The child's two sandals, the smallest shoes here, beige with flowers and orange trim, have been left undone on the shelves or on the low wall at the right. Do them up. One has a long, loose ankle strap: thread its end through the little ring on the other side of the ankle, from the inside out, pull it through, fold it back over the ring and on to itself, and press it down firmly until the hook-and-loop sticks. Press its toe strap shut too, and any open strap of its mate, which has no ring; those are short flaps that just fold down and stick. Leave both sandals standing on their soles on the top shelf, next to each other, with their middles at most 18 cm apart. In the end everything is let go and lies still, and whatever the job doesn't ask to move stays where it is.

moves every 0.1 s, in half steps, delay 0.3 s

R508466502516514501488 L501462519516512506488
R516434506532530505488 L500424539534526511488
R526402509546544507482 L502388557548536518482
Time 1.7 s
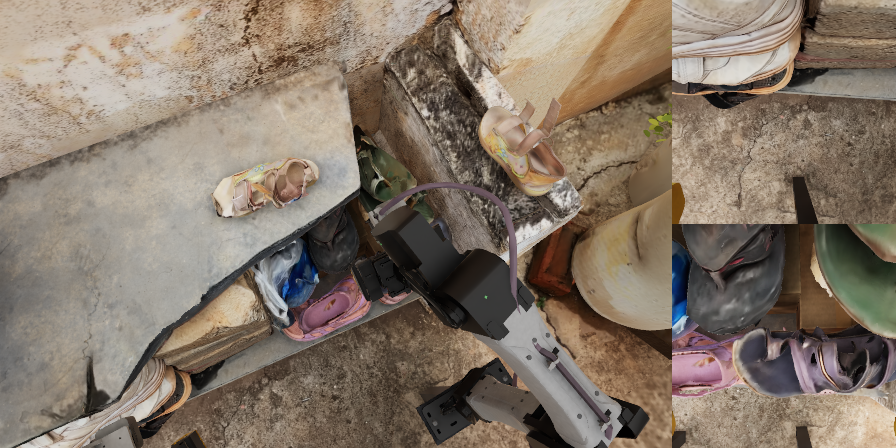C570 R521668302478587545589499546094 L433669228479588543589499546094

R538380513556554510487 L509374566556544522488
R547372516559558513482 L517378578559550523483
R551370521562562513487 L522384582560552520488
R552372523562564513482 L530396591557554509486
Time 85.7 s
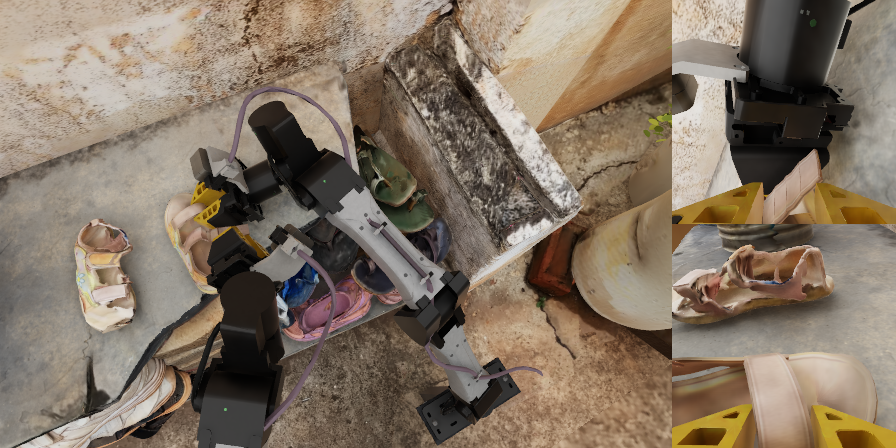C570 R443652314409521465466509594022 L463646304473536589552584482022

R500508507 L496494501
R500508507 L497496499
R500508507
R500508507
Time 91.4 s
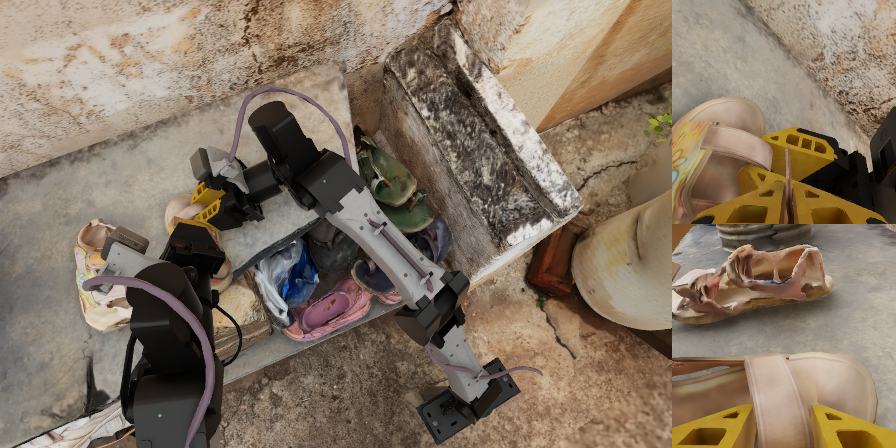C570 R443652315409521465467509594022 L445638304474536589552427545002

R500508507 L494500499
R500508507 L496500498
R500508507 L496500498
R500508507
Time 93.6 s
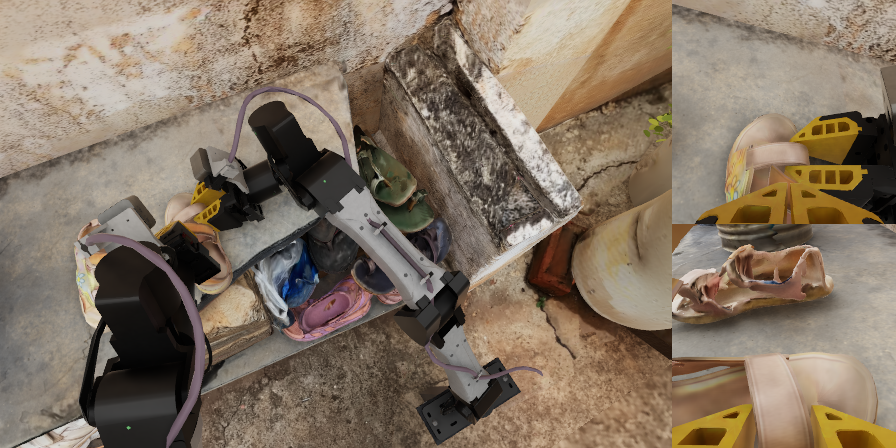C570 R443652314409521465467509594022 L444631301473550583586473544000

R500508507 L509508506
R500508507 L503508505
R500508507 L501504502
R500508507
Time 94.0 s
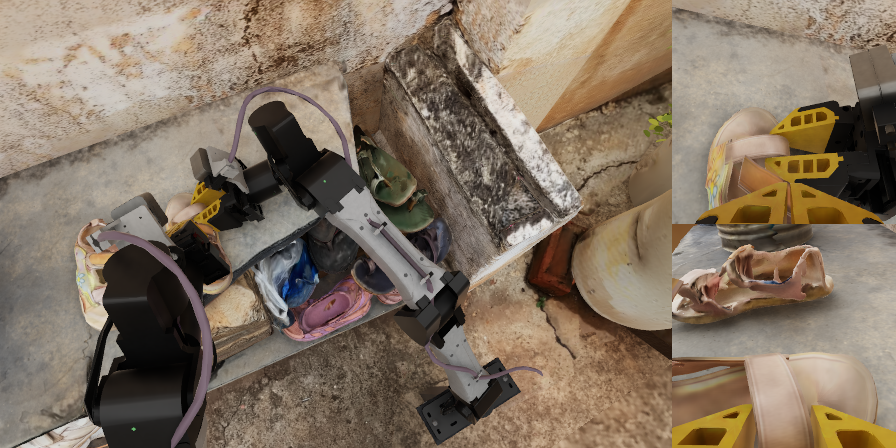C570 R443652314409521465467509594022 L447631301478550584588473539000

R500508507
R500508507
R500508507 L495508518497502507500
R500508507 L494516538495506511500
R500508507 L488530535490510510500
R500508507 L484538523486512507500
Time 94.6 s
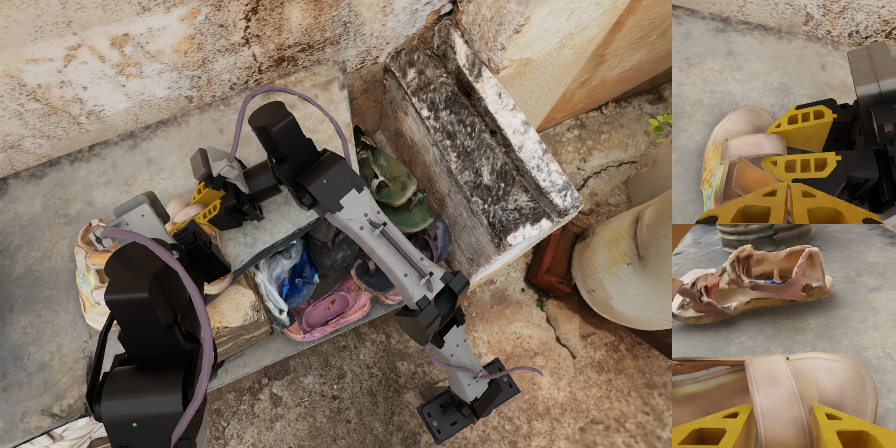C570 R443652314409521465467509594022 L448631302479550584588473538000

R500508507 L479536497484510501500
R500508507 L474528484486508497500
R500508507 L474514484492504498500
R500508507 L481516486492502498500
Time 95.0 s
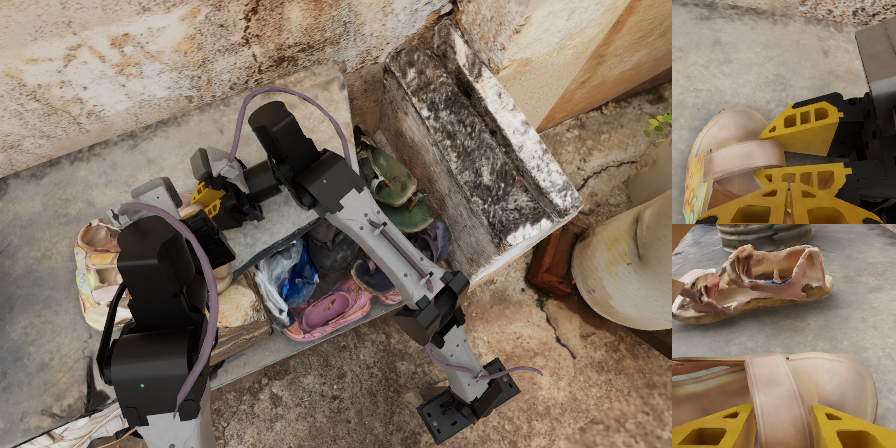C570 R443652314409521465467509594022 L448638308482556581591478535000

R500506507 L485522486489500498500
R500508507 L484520487490498500500
R500508507 L480520489490498500500
R500508507 L482522491490498500500
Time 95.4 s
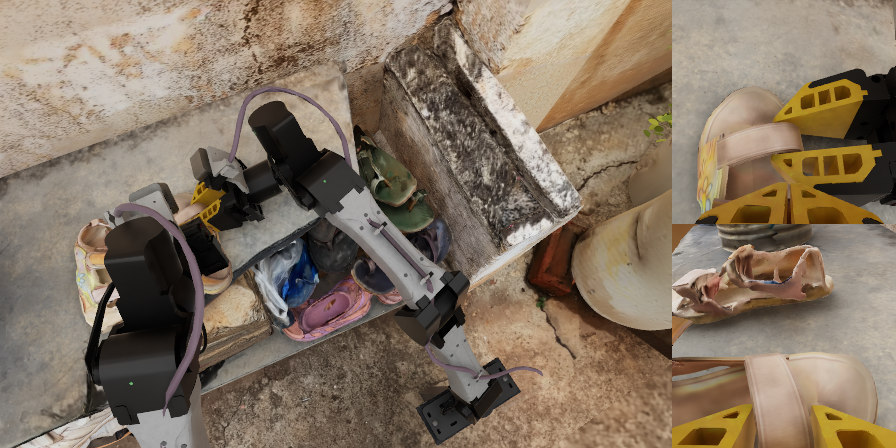C570 R443652314409521465467509594022 L446641306485561578592479534000

R500508507 L480522492490498500500
R500508507 L480522492492496498500
R500508507 L481526494493496500500
R500508507 L483532492493496500500
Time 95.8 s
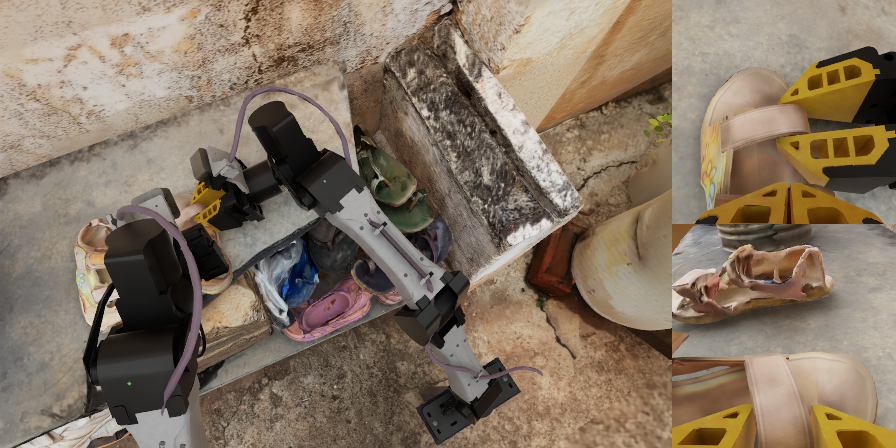C570 R443652314409521465467509594022 L446643304486564575592480534000

R500508507 L484530487493496500500
R500508507 L484528487490496500500
R500508507 L485528489489496498500
R500508507 L485528489489496498500
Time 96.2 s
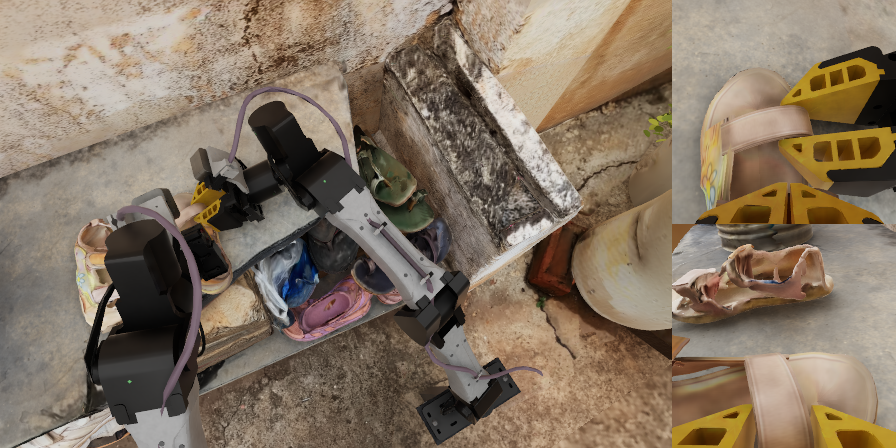C570 R443652314409522465467509594022 L446644305486564576592480534000

R500508507 L485528489489496498500
R500508507 L485528489487496499500
R500508507 L484524491490496500500
R500508507 L484524491490496500500
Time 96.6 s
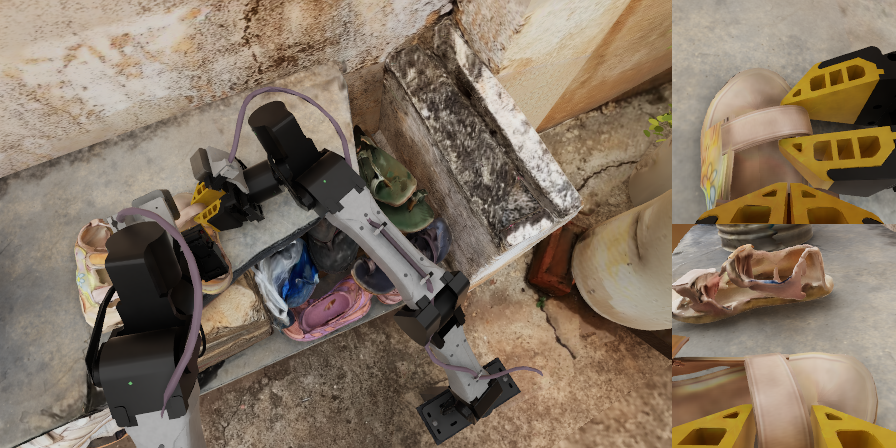C570 R443652314409522465467509594022 L446644304486563576592479534000

R500508507 L486524490490496500500
R500508507 L486524490490496500500
R500508507 L486526490490496500500
R500508507 L486526490490496500500
R500508507 L486526490490496500500
R500508507 L486526490490496500500
R500508507 L486532490490496500500
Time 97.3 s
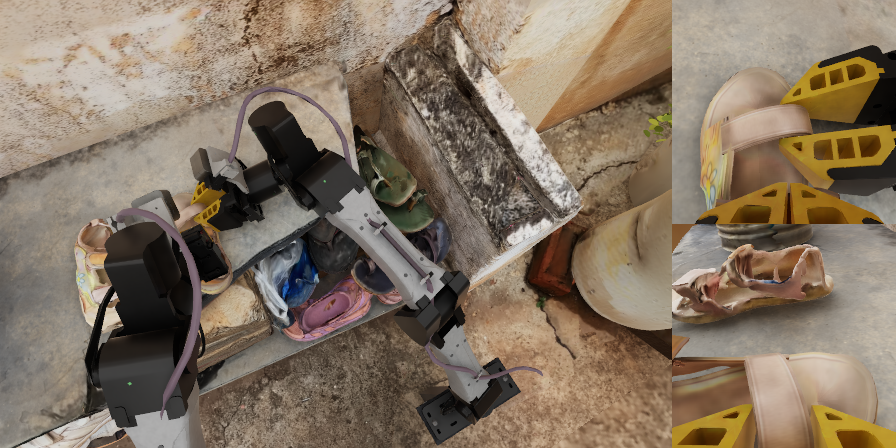C570 R443652314409522465467509594022 L446644304487563576592479534000

R500508507 L486534490490496500500
R500508507 L488534489487496499500
R500508507 L488536489487496499500
R500508507 L487534492487496499500
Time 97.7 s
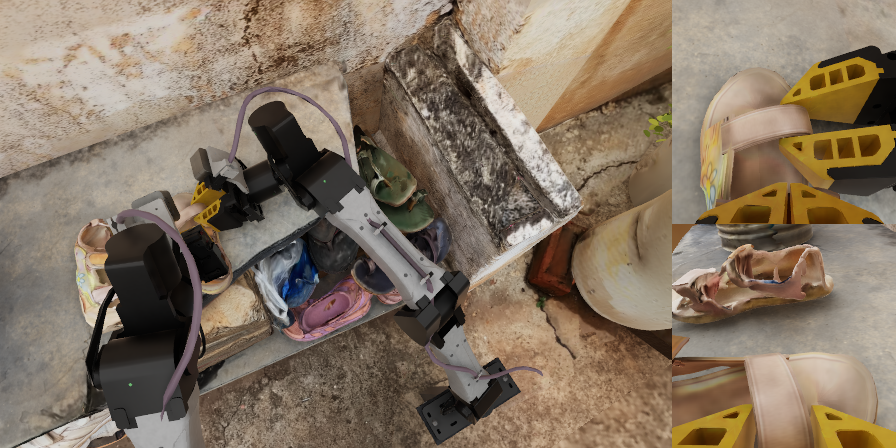C570 R443652314409522465467509594022 L446644304486562577592479533000

R500506507 L487536492487496499500
R500508507 L487536492487496499500
R500508507 L487538492487496499500
R500508507 L487538492487496499500
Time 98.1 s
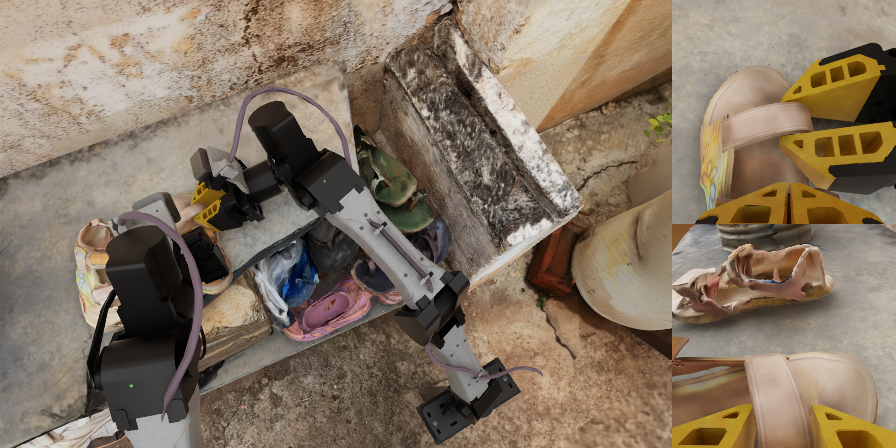C570 R443652314409522465467509594022 L446645304486562577592479533000

R500508507 L487540492487496499500
R500508507 L487540492487496499500
R500508507 L489540491484496499500
R500508507 L487542492484496499500
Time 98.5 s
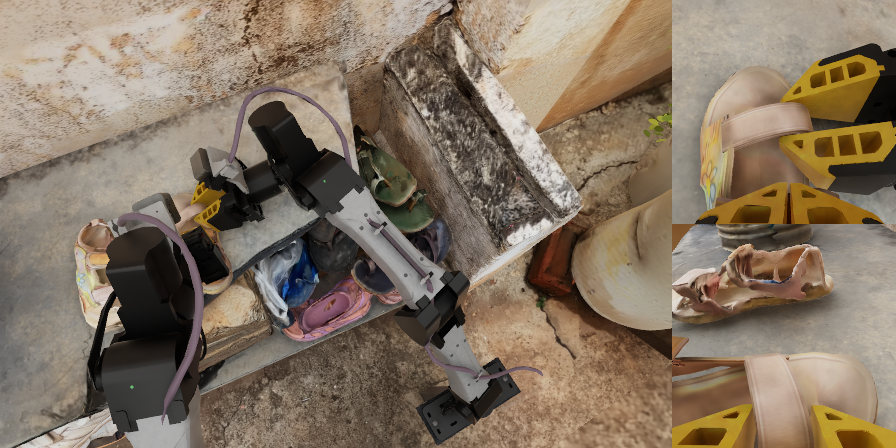C570 R443652314409522465467509594022 L446645304486562577592479533000

R500508507 L487542492484496499500
R500508507 L500500500500500500500
R500508507
R500508507
R500508507 L496504498
R500506507 L496504498
R500508507 L496504498
R500506507 L495504496
R500508507 L495504496
R500508507 L496504498
R500508507 L496504498
R500508507 L496504498
R500508507 L495504496
R500508507 L485478489499498503500
R500508507 L475452481501496504500
R500508507 L477444460512506514500
R500508507 L478444447526514524500
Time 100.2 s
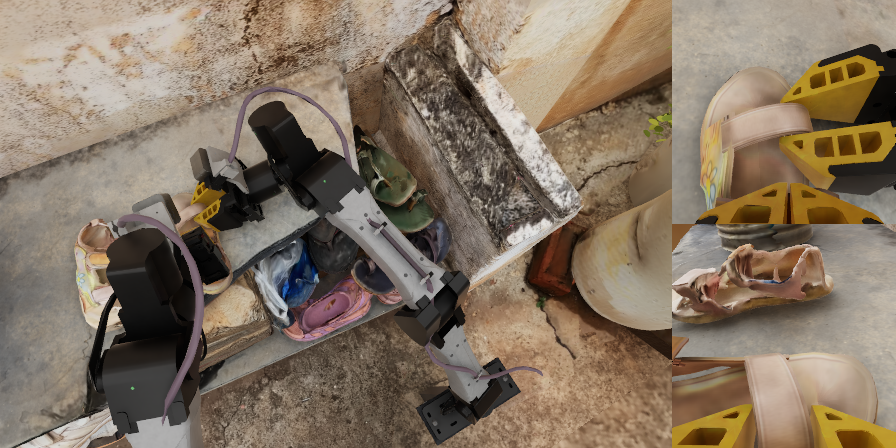C570 R443652314409522465467509594022 L446645304486562577592479533000

R500508507 L492452411534522532500
R500508507 L502436390546528536500
R500508507 L508436383550532538500
R500508507 L508452391548532538500
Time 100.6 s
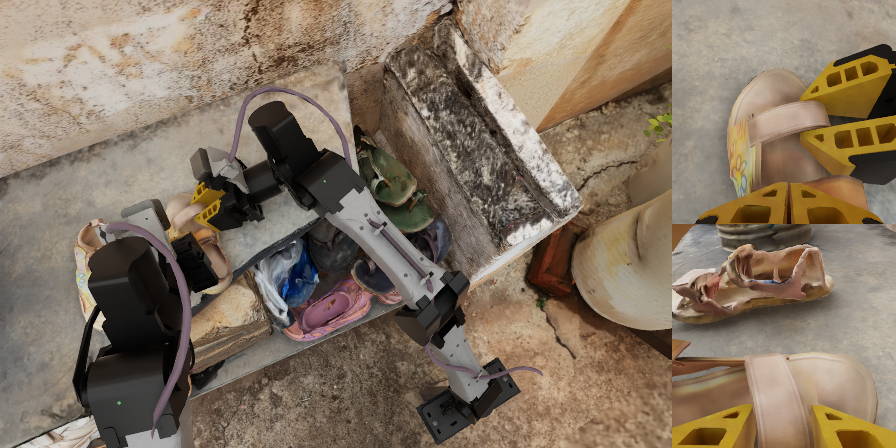C570 R443652314409522465467509594022 L443642300485559579594483530000

R500508507 L511476432528526527500
R500508507 L515492468513518515500
R500508507 L511494495506512508500
R500506507 L503496498503506505500
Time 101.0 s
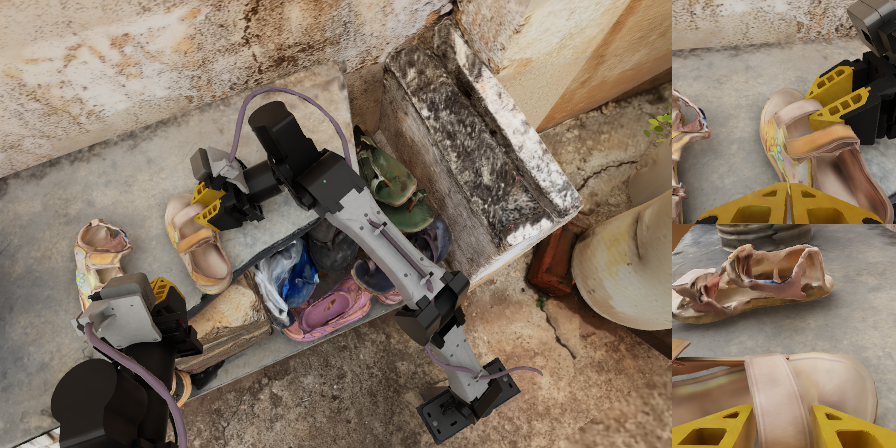C570 R443652314409522465467509594022 L442633284486534593598493517000

R500508507 L499488496505502504500
R500508507 L497488495505502504500
R500508507 L497488495505500504500
R500508507 L499492496
